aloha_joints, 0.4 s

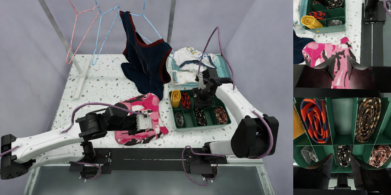R joints 5 81 59 -54 0 0, 254 -284 106, 23 2 -97, 9 -100 0, 45. L joints -66 55 43 -19 12 19, 111 13 202, 17 -85 -50, -98 -9 -17, 30. Camera -107 12 854, 48 0 -87, 0 -100 0
[-1.144, 0.954, 0.756, -0.336, 0.202, 0.327, 0.35, 0.080, 1.422, 1.037, -0.943, 0.000, -0.009, 0.52]

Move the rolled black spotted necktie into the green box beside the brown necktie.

[-1.144, 0.954, 0.756, -0.336, 0.202, 0.327, 0.34, 0.068, 1.402, 1.021, -0.921, -0.011, -0.028, 0.51]
